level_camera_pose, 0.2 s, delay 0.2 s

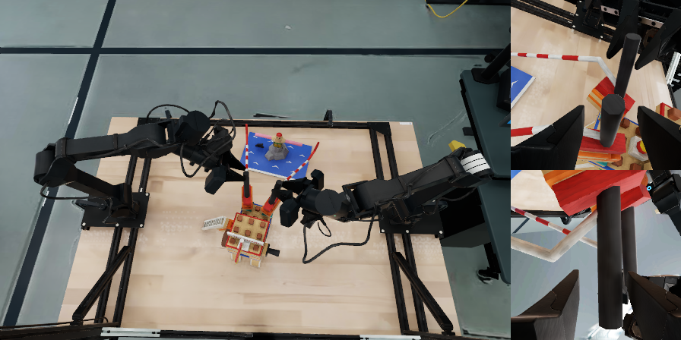R 61 768 303, -80 39 45, -58 -37 -72, 31. L -42 745 339, 82 53 -20, 3 -38 -92, 38. Camera 1034, 0 91 42, 100 0 0
R515692326420539545442463428031 L489686335582553480503462408038

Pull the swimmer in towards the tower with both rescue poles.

R515690326424551541438462432031 L491688334582553480503461408038
